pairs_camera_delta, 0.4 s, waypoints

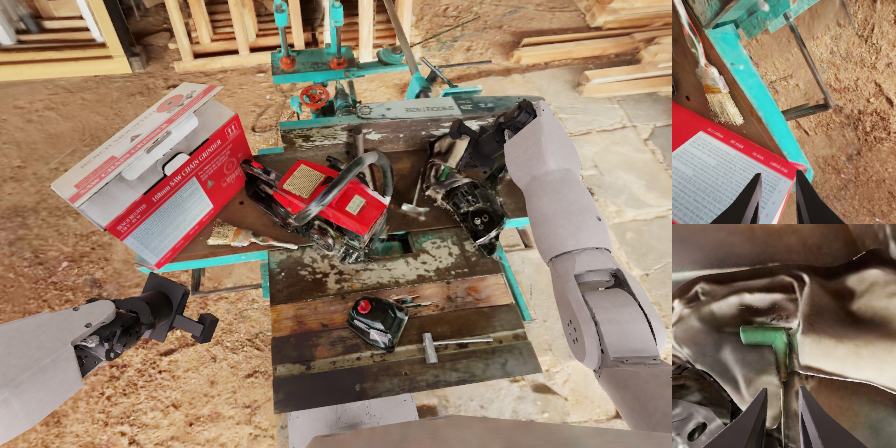R 347 -165 900, -28 26 92, 41 -83 36, 20. L -299 141 646, 3 1 100, -38 93 0, 21. Base. Head -8 61. Camera 788, 0 -48 -88

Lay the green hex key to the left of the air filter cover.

R: position x=-1 y=+10 z=+21 rotation rx=-1.2 ry=-0.1 rz=+0.2 grip=-1 | L: position x=+0 y=+0 z=+0 grip=+1 | base forward=+0 left=+0 turn_left=+0.0 | head pan=+0.0 tilt=+0.1
